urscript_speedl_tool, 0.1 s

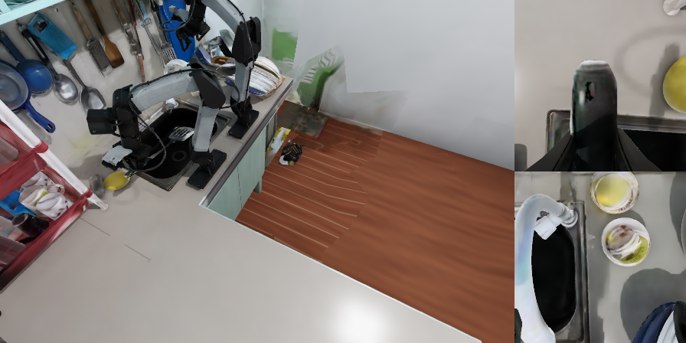R -282 509 1064, -39 90 21, 47 0 88, 98. L -421 674 522, -16 96 -24, -92 -6 38, 25. Camera 962, 0 80 60, 100 0 0

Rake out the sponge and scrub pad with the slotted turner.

speedl(in_tool([0.000, 0.000, 0.000, 0.00, 0.00, 0.00]), a=5) # right
rq_move(0) # right
speedl(in_tool([-0.058, 0.064, -0.008, -0.06, 0.03, 0.17]), a=5) # left
rq_move(255) # left
